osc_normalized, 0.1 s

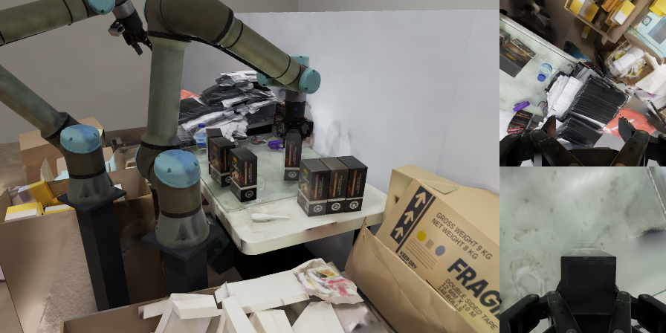R 526 -290 127, 0 0 -100, 52 -85 0, 59. L 373 271 429, 51 1 -86, 1 100 1, 87. Camera -596 -814 569, 77 49 -40, 54 -84 1

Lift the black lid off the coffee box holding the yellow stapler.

[-0.001, 0.000, 0.036, 0.000, 0.000, 0.000, 0.57, 0.000, 0.000, 0.000, 0.000, 0.000, 0.000, -0.99]
